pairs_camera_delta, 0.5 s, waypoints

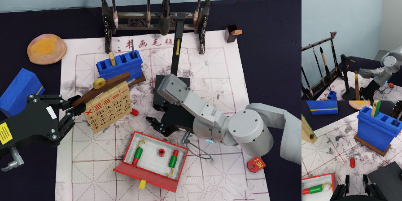R 10 32 815, -68 -12 73, 50 -80 34, 27. L -119 7 558, 81 -40 43, 55 76 -34, 8. Camera 808, 0 -41 -91

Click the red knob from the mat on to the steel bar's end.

R: position x=-21 y=-4 z=+12 rotation rx=-3.2 ry=+2.5 rz=-4.4 grip=+1 | L: position x=-7 y=+0 z=-8 rotation rx=+0.2 ry=+0.0 rz=-0.1 grip=-8
